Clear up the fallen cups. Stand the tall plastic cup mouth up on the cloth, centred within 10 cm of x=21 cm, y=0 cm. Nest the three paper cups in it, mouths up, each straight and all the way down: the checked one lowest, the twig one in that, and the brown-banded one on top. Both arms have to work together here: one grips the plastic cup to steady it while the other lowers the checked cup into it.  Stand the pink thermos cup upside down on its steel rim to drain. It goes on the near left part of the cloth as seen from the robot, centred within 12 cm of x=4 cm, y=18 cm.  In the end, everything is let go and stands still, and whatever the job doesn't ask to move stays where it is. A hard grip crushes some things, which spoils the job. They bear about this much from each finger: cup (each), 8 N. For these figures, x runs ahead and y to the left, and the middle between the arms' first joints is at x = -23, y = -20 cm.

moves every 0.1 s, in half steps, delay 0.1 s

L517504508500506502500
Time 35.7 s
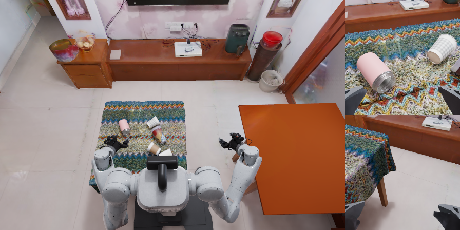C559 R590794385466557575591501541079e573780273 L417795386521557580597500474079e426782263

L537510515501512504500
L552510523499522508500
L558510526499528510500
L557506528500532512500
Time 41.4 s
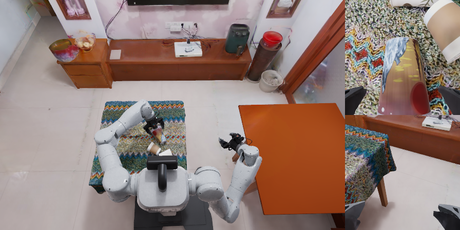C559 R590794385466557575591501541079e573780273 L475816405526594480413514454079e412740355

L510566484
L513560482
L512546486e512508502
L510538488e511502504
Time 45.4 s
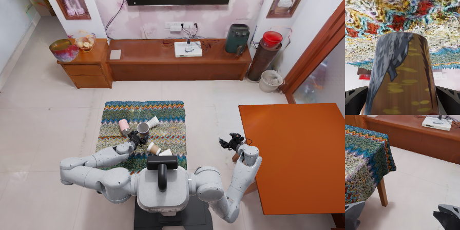C559 R590794385466557575591501541079e573780273 L450818406542546578412502547069e376737314

L500514498
L500516498504502499500
L500512500
L502514498502504500500
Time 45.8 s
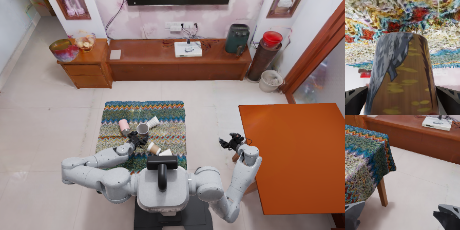C559 R590794385466557575591501541079e573780273 L450820406543544579412501548069e377738315

L502510498504504499500
L500508498
L502504498
hold
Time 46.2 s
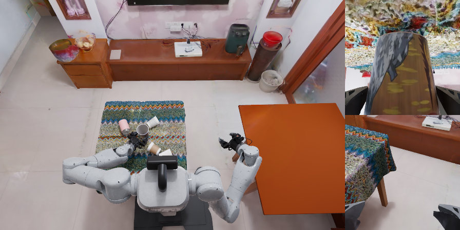C559 R590794385466557575591501541079e573780273 L449821406544543579413500549069e377739315

L504500499
L504500499
L504500499
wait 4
L500504498494498503500
L497510496488498504500
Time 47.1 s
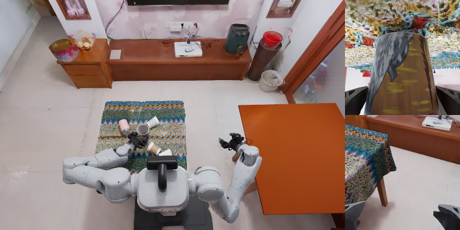C559 R590794385466557575591501541079e573780273 L450823405544544578413500549069e377739315

L500506500492500501500
L499504504
L499508504
L500510502
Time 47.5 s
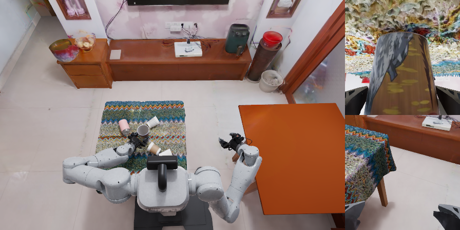C559 R590794385466557575591501541079e573780273 L450824405543547577413501549069e378739316

L500510500
L498506500
hold
hold
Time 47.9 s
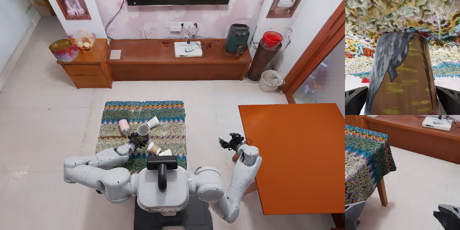C559 R590794385466557575591501541079e573780274 L450825405543547577413501549069e378740316

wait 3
R497508507e497504507
R483528525502494500500e487512522
R459554551504486497500e475524548
R425576578506478497500e462532572
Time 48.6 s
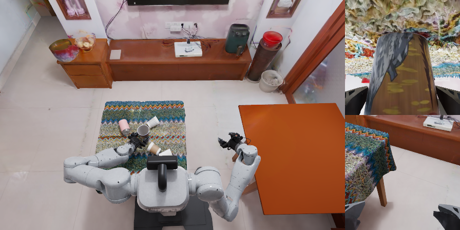C559 R587801390464557574589498545079e570782280 L450825405543547577413501549069e378740316

R382584602508466497500e451534596
R334582620509452493500e443528618
R288566628514440484500e435518633
R253544623519428477500e428502640
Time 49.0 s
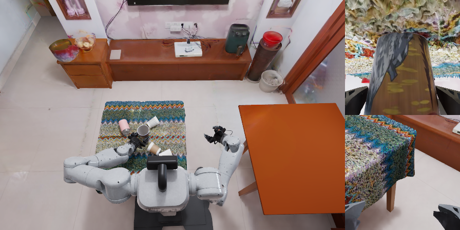C559 R557819412447558563570487571079e560786300 L450825405543547577413501549069e378740316

R233518608522418470500e426482644
R238496589527412462500e428464642
R259478566531410453500e428450632
R299468546531416451500e434440615
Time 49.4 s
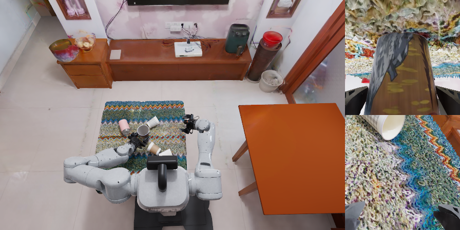C559 R502822430435569533500457590079e544780328 L450825405543547577413501549069e378740316

R343464531531424451500e442436598
R388468523528436453500e453440576
R428474517521454463500e463450554
R461480512513474478500e478468531
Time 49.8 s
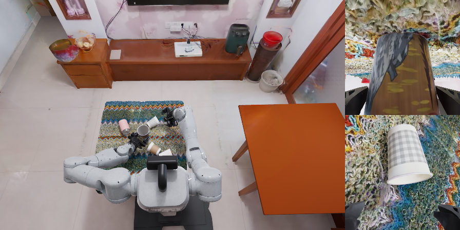C559 R482818434446581522454450574079e536772341 L450825405543547577413501549069e378740316

R486490504505490491500e492486513
hold
hold
hold
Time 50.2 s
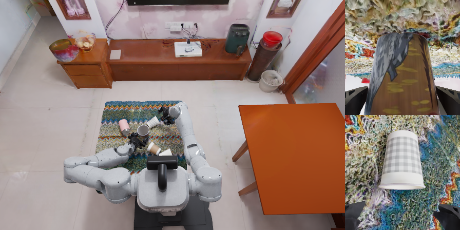C559 R481816434448583521449450571079e534768345 L450825405543547577413501549069e378740316

hold
R481524507
R464546513500498500500
R472534504
R479528505
R473536512
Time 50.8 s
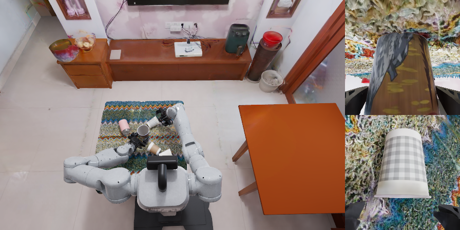C559 R475824437448583521449450570079e531765347 L450825405543547577413501549069e378740316

R473540506
R481530507
R487520506
R490514503
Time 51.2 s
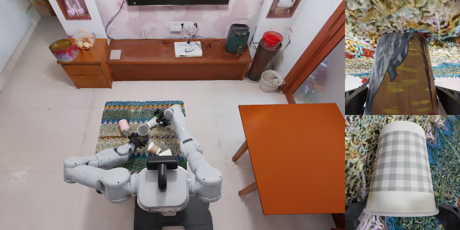C559 R471831438448583521449451570079e529761350 L450825405543547577413501549069e378740316

R492508501500500500493
R494504501500500500493
hold
hold
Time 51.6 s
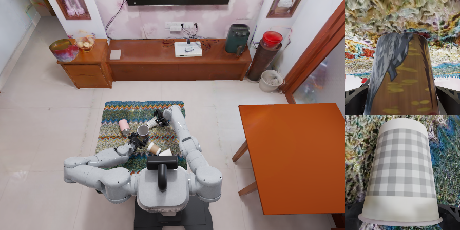C559 R470832438448583521449451570075e528760351 L450825405543547577413501549069e378740316

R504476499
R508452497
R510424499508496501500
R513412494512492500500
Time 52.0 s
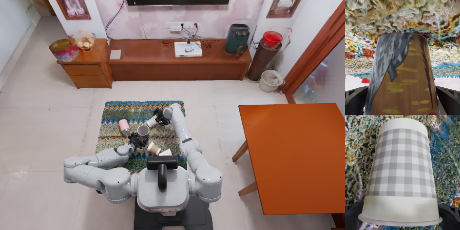C559 R471823437449584521446450568074e529763349 L450825405543547577413501549069e378740316

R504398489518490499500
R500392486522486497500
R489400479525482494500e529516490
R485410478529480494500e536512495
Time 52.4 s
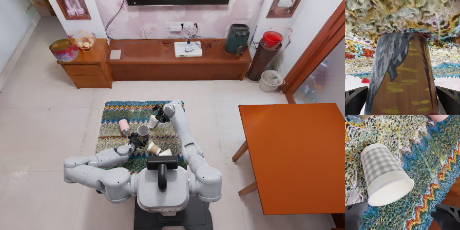C559 R471801434448581528439442555073e532768345 L450825405543547577413501549069e378740316

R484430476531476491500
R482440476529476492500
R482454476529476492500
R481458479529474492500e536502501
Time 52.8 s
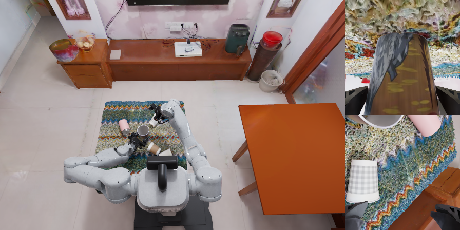C559 R467787430448577536428437529073e538769344 L450825405543547577413501549069e378740316

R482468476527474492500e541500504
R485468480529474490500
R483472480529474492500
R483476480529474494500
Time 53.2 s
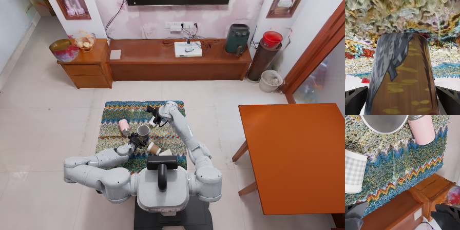C559 R463781426445572542421439501073e544770344 L450825405543547577413501549069e378740316

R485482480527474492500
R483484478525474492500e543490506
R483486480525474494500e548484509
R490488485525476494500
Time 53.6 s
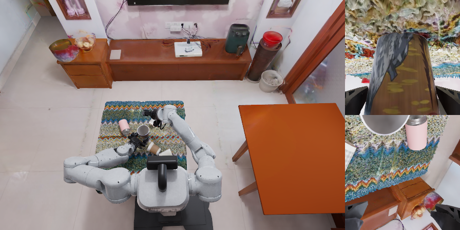C559 R459777422439566544421444475073e550769344 L450825405543547577413501549069e378740316

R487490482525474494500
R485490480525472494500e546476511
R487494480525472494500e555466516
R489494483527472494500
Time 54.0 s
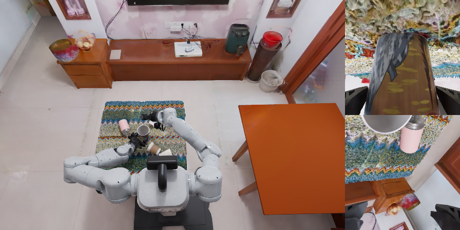C559 R455775418432560543427454449073e558766346 L450825405543547577413501549069e378740316

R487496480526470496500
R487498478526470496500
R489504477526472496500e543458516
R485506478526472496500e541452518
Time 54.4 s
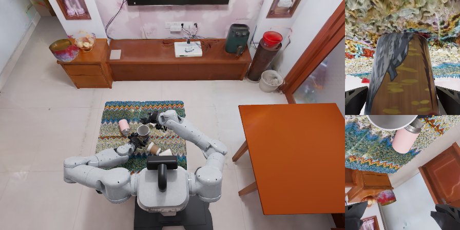C559 R451774413424553538440466427073e566760347 L450825405543547577413501549069e378740316

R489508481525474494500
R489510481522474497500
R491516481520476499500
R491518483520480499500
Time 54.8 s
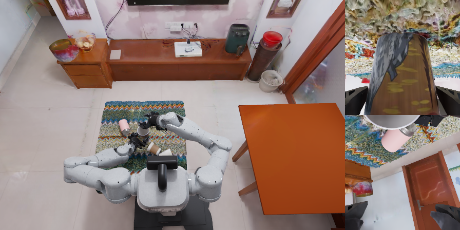C559 R448775408418547532456482412073e571754350 L450825405543547577413501549069e378740316

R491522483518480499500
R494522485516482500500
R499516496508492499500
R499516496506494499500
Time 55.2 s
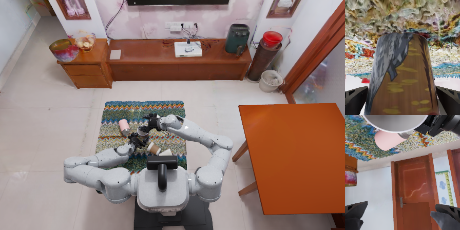C559 R447779405415544527466492406073e572753350 L450825405543547577413501549069e378740316

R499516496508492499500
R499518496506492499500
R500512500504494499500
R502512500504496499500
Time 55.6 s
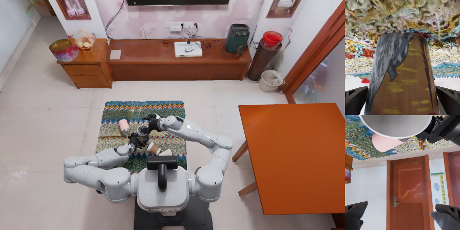C559 R446782404413543524471496404073e572753350 L450825405543547577413501549069e378740316

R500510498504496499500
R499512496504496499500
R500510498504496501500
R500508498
